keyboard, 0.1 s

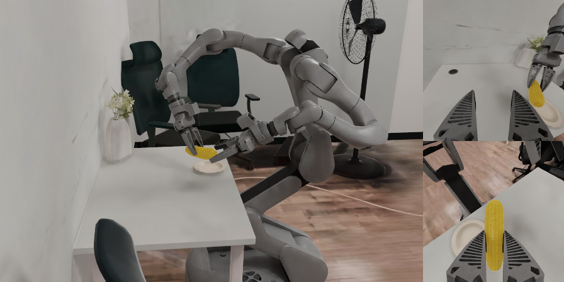R -61 707 1814, 41 87 -28, -57 0 -82, 43. L 15 632 1589, -85 48 22, 18 -13 98, 94. Camera 829, 0 34 94, 100 0 0

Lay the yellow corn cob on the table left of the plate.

R> a3 r1 s9 e1 x43 L> a2 f1 w5 k1 e2
